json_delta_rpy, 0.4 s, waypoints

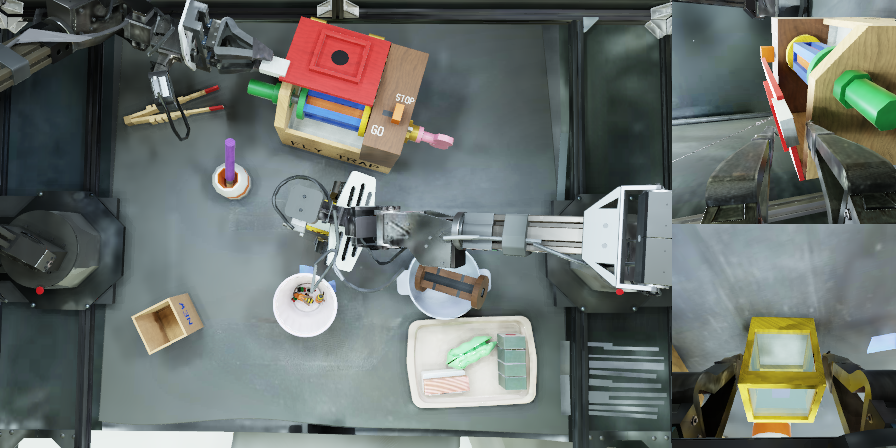R 55 13 34, 11 41 -90, -96 27 0, 64. L 273 102 191, -28 -95 -15, 0 15 -99, 22. Camera -8 -1 910, 6 0 -100, 1 -100 0

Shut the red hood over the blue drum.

{"right": {"position": {"x": 0.0, "y": -0.1, "z": 0.0}, "rotation": {"roll": 0.0, "pitch": 0.0, "yaw": -0.1}}, "left": {"position": {"x": -2.7, "y": -2.3, "z": -23.1}, "rotation": {"roll": -1.3, "pitch": -4.8, "yaw": 0.0}}}
